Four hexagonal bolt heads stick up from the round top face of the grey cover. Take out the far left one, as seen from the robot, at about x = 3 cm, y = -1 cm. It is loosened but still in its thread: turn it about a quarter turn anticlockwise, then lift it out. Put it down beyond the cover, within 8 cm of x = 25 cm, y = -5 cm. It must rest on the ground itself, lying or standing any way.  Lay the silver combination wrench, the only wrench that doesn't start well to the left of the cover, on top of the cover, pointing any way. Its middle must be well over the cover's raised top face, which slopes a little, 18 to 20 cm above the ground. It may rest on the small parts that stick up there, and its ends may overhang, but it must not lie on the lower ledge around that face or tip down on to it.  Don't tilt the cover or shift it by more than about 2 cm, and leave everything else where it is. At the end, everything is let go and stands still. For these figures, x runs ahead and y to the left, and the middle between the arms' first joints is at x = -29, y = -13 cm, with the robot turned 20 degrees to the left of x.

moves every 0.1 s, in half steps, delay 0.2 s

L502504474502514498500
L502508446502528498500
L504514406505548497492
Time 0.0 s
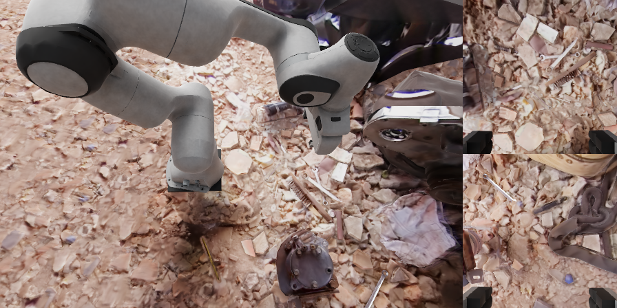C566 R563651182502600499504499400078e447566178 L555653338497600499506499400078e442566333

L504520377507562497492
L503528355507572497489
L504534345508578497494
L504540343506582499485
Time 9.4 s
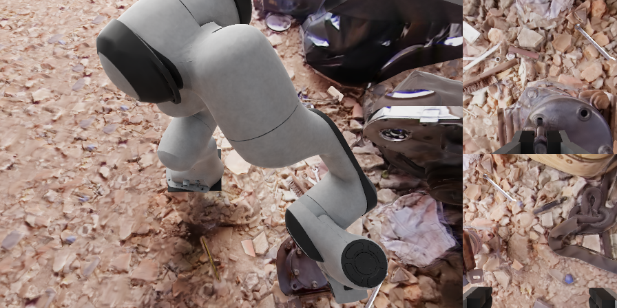C566 R563651182502600499504499400078e447566178 L561675258514599508521505402010e483560323

hold
L500506502
L500506500
L500506500
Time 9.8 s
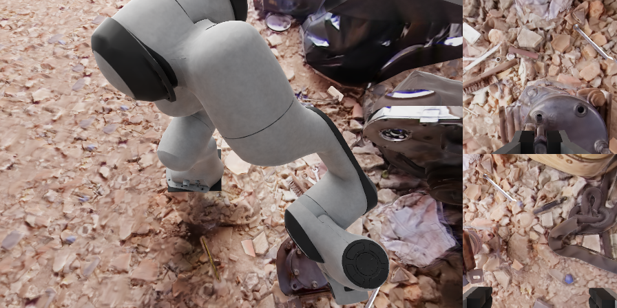C566 R563651182502600499504499400078e447566178 L561673258514599508520505402010e482560323

L500506500
L500506500
L500506500
L500506500
L500506500
L522504489
L544502476497500504490
L577500459497500506490
L603498446495500509490
L631506434494500511490
L650514425494500513490
L659538418494500515490
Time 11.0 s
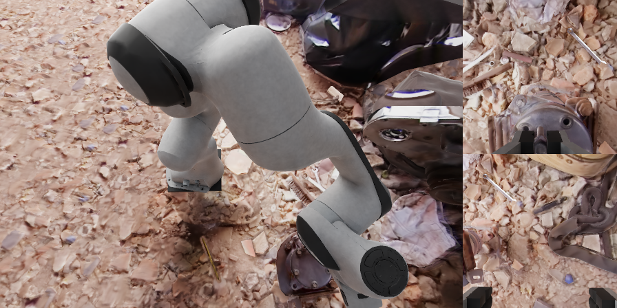C566 R563651182502600499504499400078e447566178 L568672254513599506520503402010e489561321

L664558413494500515490
L653594419494500515490
L642620426494500515490
L613646444496500512490
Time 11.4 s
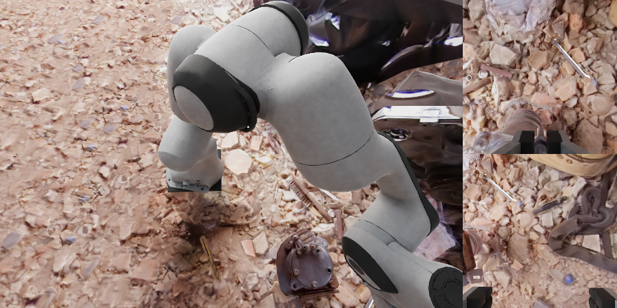C566 R563651182502600499504499400078e447566178 L587676243506600502520501402010e507569314

L591662457499502508490
L565660469
L548652477
L537632483503504492490
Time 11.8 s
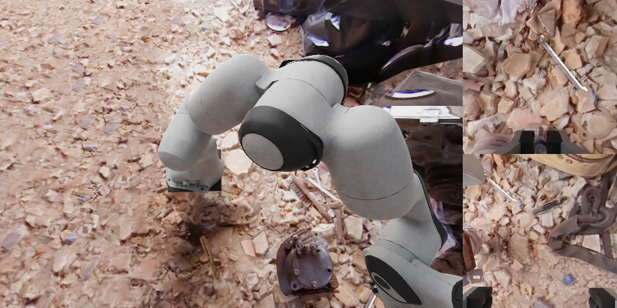C566 R563651182502600499504499400078e447566178 L600697236497600498522499402010e527584307

L530614488503504490490
L530590490503502490490
L529574492503502490490
L529554492503502490490
